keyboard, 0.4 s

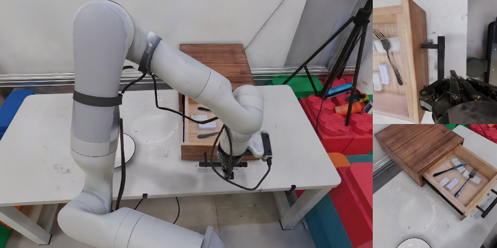R 136 731 446, 2 98 21, 1 21 -98, 0. Camera 829, 0 74 67, 100 0 0

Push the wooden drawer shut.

> d1 f23 w3
